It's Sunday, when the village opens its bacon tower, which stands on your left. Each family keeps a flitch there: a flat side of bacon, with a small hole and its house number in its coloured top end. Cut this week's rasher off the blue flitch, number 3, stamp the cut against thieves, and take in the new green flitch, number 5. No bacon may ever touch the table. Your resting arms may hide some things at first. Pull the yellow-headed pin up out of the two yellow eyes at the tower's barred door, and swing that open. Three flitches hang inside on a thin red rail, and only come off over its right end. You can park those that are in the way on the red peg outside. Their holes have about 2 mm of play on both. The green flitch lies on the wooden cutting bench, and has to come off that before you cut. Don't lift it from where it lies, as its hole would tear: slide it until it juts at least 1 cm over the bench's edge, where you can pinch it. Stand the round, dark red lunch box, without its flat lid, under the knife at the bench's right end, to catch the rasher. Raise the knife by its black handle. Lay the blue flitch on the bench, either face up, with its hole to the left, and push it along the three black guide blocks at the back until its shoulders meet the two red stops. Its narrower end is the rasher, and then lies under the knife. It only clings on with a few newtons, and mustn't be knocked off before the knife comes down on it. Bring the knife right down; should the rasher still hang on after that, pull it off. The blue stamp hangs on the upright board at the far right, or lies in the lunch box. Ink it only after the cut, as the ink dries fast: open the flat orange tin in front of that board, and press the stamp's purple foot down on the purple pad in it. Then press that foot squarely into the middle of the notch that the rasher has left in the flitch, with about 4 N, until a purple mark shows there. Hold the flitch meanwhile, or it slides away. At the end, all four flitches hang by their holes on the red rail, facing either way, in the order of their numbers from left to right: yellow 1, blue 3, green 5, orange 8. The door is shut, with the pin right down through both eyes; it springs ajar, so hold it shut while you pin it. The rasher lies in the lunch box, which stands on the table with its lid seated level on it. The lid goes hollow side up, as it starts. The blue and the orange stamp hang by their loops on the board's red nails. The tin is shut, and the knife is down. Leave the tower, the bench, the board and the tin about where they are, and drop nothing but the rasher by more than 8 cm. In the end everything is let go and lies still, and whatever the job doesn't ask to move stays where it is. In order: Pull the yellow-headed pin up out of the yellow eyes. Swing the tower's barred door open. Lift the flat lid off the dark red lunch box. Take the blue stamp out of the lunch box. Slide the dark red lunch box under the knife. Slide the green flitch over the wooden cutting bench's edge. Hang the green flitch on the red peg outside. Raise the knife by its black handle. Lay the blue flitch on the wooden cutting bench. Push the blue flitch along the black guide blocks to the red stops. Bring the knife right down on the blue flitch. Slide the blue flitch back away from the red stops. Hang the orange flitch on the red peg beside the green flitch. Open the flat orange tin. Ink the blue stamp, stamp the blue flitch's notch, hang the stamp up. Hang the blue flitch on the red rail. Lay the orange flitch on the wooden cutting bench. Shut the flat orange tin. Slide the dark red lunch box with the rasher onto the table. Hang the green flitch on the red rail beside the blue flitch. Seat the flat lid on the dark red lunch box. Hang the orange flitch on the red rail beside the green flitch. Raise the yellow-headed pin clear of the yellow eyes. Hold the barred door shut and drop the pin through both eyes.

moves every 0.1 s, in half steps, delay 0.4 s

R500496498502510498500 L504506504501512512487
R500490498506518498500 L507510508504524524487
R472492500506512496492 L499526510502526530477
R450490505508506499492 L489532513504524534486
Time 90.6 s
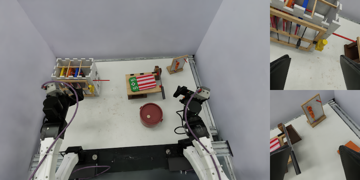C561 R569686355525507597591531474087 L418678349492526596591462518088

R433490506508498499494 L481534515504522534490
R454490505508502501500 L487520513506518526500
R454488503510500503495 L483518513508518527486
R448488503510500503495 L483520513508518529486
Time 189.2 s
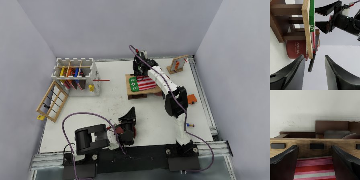C561 R508721402490576564599504511057 L496712337489500599498400500034

R509508420490502497500
R511512423488502495500
R510516431488502495500
R510518437486502493500
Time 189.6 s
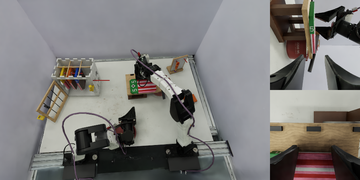C561 R510719393490575565599505510057 L496712337489500599498400500034

R511520449483500491500
R513520457481498491500
R519506455475500486500
R525490454469500484500
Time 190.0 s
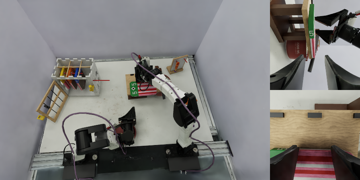C561 R510718388489574566599505510057 L496712337489500599498400500034

R514462475481500491500
R498442502496502500500
R496460502
R498482498
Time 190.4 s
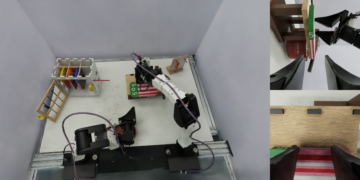C561 R511717386491577563599503510057 L496712337489500599497400500034

R503506488492500497500
R505514486490502495500
R503512488492500495500
R501506492
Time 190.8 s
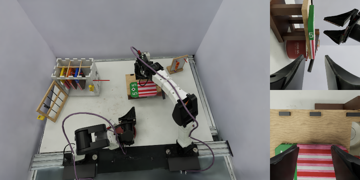C561 R510708388490576564599504511057 L496712337489500599497400500034

R502502496
hold
R498496500
hold
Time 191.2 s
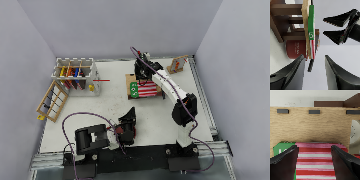C561 R511710387492579561599503510057 L496712337489500599497400500034

hold
hold
R506492498506500504500 L522508507500502504500
R512486495510498505500 L541516517499504508500
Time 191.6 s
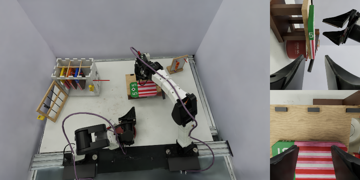C561 R511710386492579561599502510057 L496712337489500599497400500034

R536488474510498505493 L566520530499506508500
R555482455510496505494 L576534541497506512500
R561470450510496505495 L571540545497506514500
R567462454514496505500 L555538550497506514500
R567470454512494505500 L541538551497506514500
R567488448508494501500 L533536552495506514500
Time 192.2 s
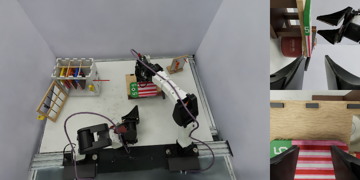C561 R514714381492580559599502511052 L504710340490499599493400498034

R570494444506492500493 L519532547495502512500
R570494444506492500493 L507532541495500512500
R564494446506492500495 L498534532495500512500
R564494446506492500500 L499538522495500512500
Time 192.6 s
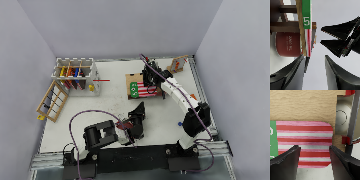C561 R524710373491579561599503510052 L511711347490499599492400498034

R564498444506490500500 L501536514495502510500
R562502444504490498500 L506534506495502510500
R562504444504490498493 L506532504495502510500
R553504449502488498493 L506532506497502510500
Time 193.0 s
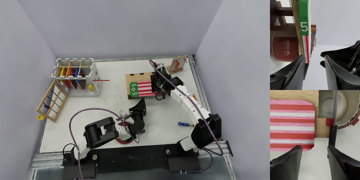C561 R534709364491578562599503510045 L510711352488499599493400498034

R547510449500488498495 L506532506497502510500
R541512455498488498500 L504528504497502508500
R531516460498490498500 L500514504498502506500
R528516466498494498500
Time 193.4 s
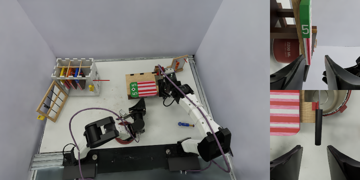C561 R544708356490577563599504512039 L510711352488499599493400498034

R526516472
R525514478498498498500 L498496500
R525512480500500498500 L498496498
R523514479500500498500 L498494498
